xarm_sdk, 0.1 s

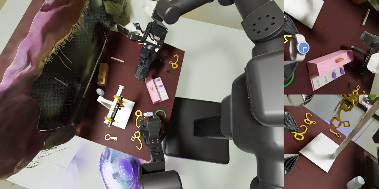R 418 -156 139, 22 81 -54, 50 -57 -65, 43. L 328 44 130, 19 -67 -71, -97 -26 -2, 48. Camera 348 126 859, 4 -25 -97, -99 -17 0
right.set_servo_cartesian([417.8, -156.2, 139.1, -129.8, -31.9, 8.4])
right.set_gripper_position(335)
left.set_servo_cartesian([328.2, 43.7, 130.1, -178.3, -44.6, -76.4])
left.set_gripper_position(381)

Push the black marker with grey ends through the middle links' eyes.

right.set_servo_cartesian([394.0, -215.7, 134.9, -145.0, -27.0, 6.4])
right.set_gripper_position(304)
left.set_gripper_position(40)
